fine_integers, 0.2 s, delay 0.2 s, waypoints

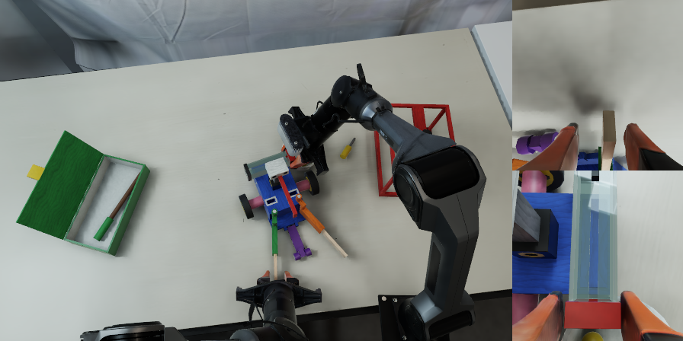R 365 -98 75, -11 50 -86, 98 22 0, 31. L 112 -31 27, 56 -7 -82, 14 99 1, 27. Camera 9 -5 867, 39 -1 -92, -12 -99 -4
36541,-9832,7468,-16708,-20963,-4684,3108,11221,-3092,2708,1761,25345,-456,2717

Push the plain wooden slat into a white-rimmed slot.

36538,-9798,7501,-16820,-20937,-4728,0,11310,-2851,2432,1667,25523,-489,2832
